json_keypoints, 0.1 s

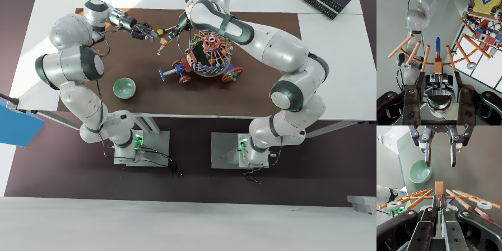R 436 127 328, -9 68 -73, 85 -32 -41, 6. L 459 208 307, -41 -91 -11, 85 -34 -40, 41. Camera -219 11 1142, 25 1 -97, 3 -100 0
{"right": {"points": [447.1, 45.5, 415.2, 424.8, 131.4, 333.4, 447.0, 123.1, 322.7]}, "left": {"points": [507.8, 316.6, 320.2, 485.3, 197.4, 295.1, 432.9, 218.0, 319.5]}}

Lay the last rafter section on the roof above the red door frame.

{"right": {"points": [447.3, 43.5, 414.8, 427.9, 128.2, 331.4, 444.9, 121.6, 323.2]}, "left": {"points": [508.1, 316.7, 320.1, 485.6, 197.5, 295.1, 433.2, 218.1, 319.4]}}
